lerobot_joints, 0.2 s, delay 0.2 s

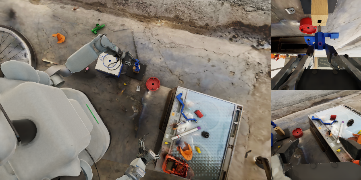R joints -122 69 71 134 29 -28 -28, 303 -346 375, 80 19 -57, 23 -97 0, 101. L joints 62 -79 -36 -89 -155 -19 -66, 492 120 199, 44 -63 -63, 82 58 0, 26. Camera 319 -126 1253, 6 9 -99, 83 -56 0
{"right_j1.pos": -121.7, "right_j2.pos": 69.0, "right_j3.pos": 71.2, "right_j4.pos": 134.4, "right_j5.pos": 29.0, "right_j6.pos": -27.5, "right_j7.pos": -28.3, "right_grip.pos": 100, "left_j1.pos": 61.7, "left_j2.pos": -79.0, "left_j3.pos": -35.7, "left_j4.pos": -89.2, "left_j5.pos": -154.9, "left_j6.pos": -18.9, "left_j7.pos": -65.7, "left_grip.pos": 26}

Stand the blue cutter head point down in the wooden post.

{"right_j1.pos": -121.7, "right_j2.pos": 69.0, "right_j3.pos": 71.2, "right_j4.pos": 134.4, "right_j5.pos": 29.0, "right_j6.pos": -27.5, "right_j7.pos": -28.3, "right_grip.pos": 100, "left_j1.pos": 62.5, "left_j2.pos": -79.1, "left_j3.pos": -36.2, "left_j4.pos": -89.4, "left_j5.pos": -154.9, "left_j6.pos": -17.7, "left_j7.pos": -65.2, "left_grip.pos": 0}
